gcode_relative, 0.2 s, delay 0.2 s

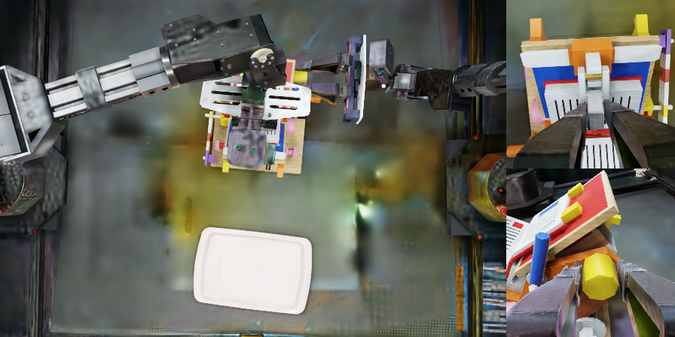R 188 -78 113, 7 100 -1, 99 -7 -14, 23. L 89 -2 173, -35 2 -94, 8 100 -1, 10. Camera -6 -4 846, 4 1 -100, 1 -100 -1

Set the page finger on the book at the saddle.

T1 G91 G1 X0.0 Y0.0 Z0.0 A0.0 B0.0 C0.0 S0.0
T2 G91 G1 X-0.4 Y-0.3 Z-0.9 A0.0 B0.0 C0.0 S0.0
